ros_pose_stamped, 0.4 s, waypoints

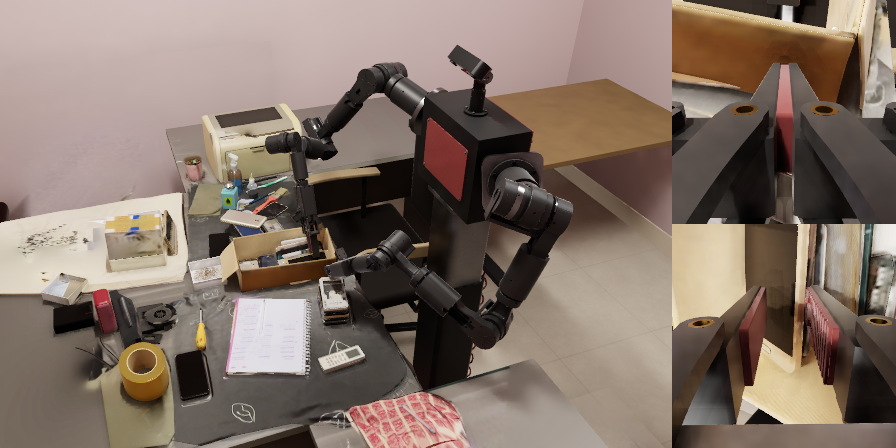R 374 -138 65, 0 48 -88, 1 -88 -48, 24. L 361 -41 63, 13 -77 -62, -99 -15 -1, 0. Camera 869 1408 1282, -29 -77 -56, -94 35 0
right_pose: {position: {x: 0.3737, y: -0.1383, z: 0.0648}, orientation: {x: -0.969, y: -0.003, z: -0.002, w: 0.248}}
right_gripper: {position: 0.0241}
left_pose: {position: {x: 0.3606, y: -0.0408, z: 0.0625}, orientation: {x: 0.683, y: -0.586, z: 0.333, w: 0.281}}
left_gripper: {position: 0.0000}

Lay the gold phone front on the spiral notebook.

right_pose: {position: {x: 0.3741, y: -0.1302, z: 0.0740}, orientation: {x: -0.965, y: 0.000, z: -0.001, w: 0.261}}
right_gripper: {position: 0.0257}
left_pose: {position: {x: 0.3605, y: -0.0410, z: 0.0627}, orientation: {x: 0.682, y: -0.588, z: 0.333, w: 0.281}}
